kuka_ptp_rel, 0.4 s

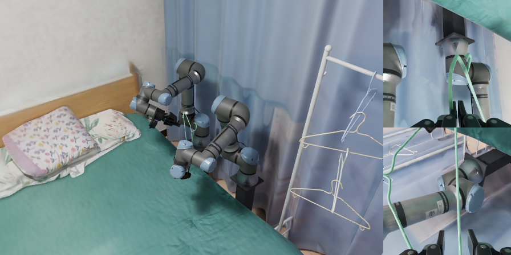R joints -75 -91 -91 -137 140 -31, 308 -93 404, -66 62 -43, -1 -57 -82, 31. L joints -74 -105 -86 -145 67 -8, 363 101 320, -71 -61 -36, 64 -77 3, 6. Camera 1254 1326 1598, -48 -65 -58, -81 59 0

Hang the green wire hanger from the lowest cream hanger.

R: PTP_REL {A1 -0.37, A2 -0.50, A3 0.74, A4 -0.53, A5 -0.28, A6 -0.38}
R: GRIP(30.2)
L: GRIP(0.0)
